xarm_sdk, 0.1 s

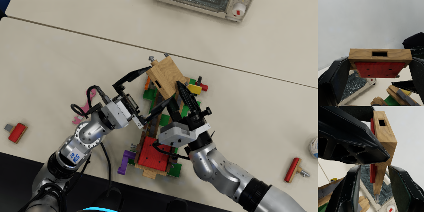R 341 -26 209, 76 63 14, 37 -61 70, 31. L 334 8 238, 67 -68 29, -60 -73 -32, 68. Camera 143 -40 808, 25 6 -97, 23 -97 0
right.set_servo_cartesian([340.9, -25.6, 209.2, 79.1, -44.3, 137.2])
right.set_gripper_position(327)
left.set_servo_cartesian([334.0, 7.9, 238.3, -47.6, -64.6, -174.8])
left.set_gripper_position(706)

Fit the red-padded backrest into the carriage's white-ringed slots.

right.set_servo_cartesian([342.0, -25.6, 211.2, 78.7, -44.4, 137.3])
right.set_gripper_position(318)
left.set_servo_cartesian([333.7, 7.9, 238.5, -47.7, -64.5, -174.8])
left.set_gripper_position(285)
